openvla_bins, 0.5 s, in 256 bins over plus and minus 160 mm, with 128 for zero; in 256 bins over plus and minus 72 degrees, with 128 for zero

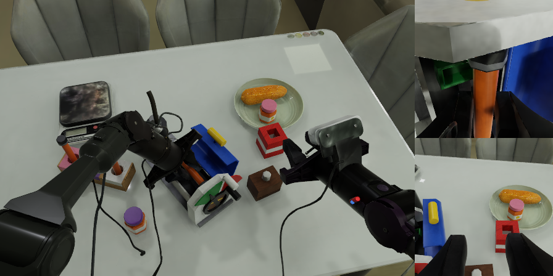R 168 8 613, -35 -43 84, 92 -30 23, 30. L -38 73 770, 53 42 74, 69 -72 -9, 16. Camera 743, 0 -58 -82

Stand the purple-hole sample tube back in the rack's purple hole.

128 128 128 128 128 128 82 122 99 102 134 126 127 0
